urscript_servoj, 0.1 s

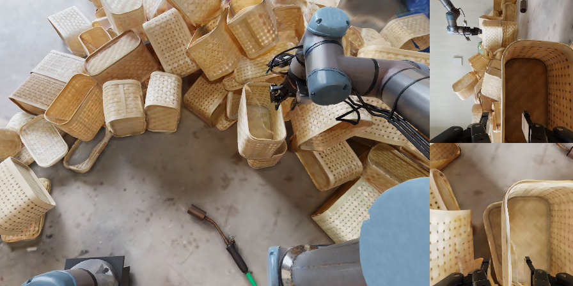R joints 82 -84 115 -121 -89 -3, 496 -260 326, 1 1 -100, 6 100 1, 45. L joints 163 -25 72 -50 -144 87, 228 787 154, 61 -79 -3, -4 0 -100, 45. Camera 84 1 956, 42 -4 -91, -5 -100 2
servoj([1.4332, -1.4734, 2.0061, -2.1105, -1.5600, -0.0606]) # right
rq_move(123) # right
servoj([2.8453, -0.4351, 1.2578, -0.8703, -2.5215, 1.5177]) # left
rq_move(125) # left

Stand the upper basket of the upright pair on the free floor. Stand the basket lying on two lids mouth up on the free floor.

servoj([1.4384, -1.4098, 2.0638, -2.2258, -1.5660, -0.0553]) # right
rq_move(124) # right
servoj([2.7837, -0.5072, 1.4072, -0.9916, -2.5818, 1.4774]) # left
rq_move(124) # left
